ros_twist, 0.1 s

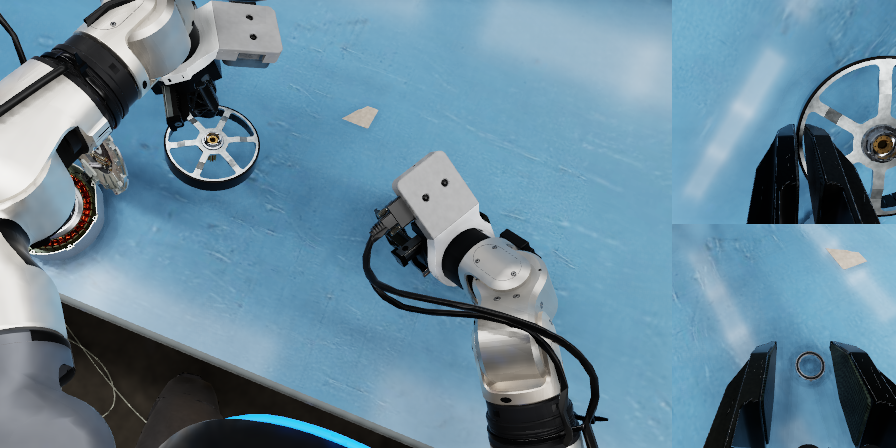R 314 31 37, 39 70 -60, 88 -48 1, 31. L 327 232 66, -1 -15 -99, -82 -56 10, 5. Camera 83 -2 697, 28 11 -95, 38 -92 0

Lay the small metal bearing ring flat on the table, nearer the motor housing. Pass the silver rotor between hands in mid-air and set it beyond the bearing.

right_twist: {linear: {x: -0.063, y: 0.040, z: 0.143}, angular: {x: -0.60, y: -0.05, z: 1.03}}
right_gripper: {position: 0.014}
left_twist: {linear: {x: 0.044, y: -0.163, z: 0.056}, angular: {x: -0.12, y: -0.35, z: -0.29}}
left_gripper: {position: 0.000}
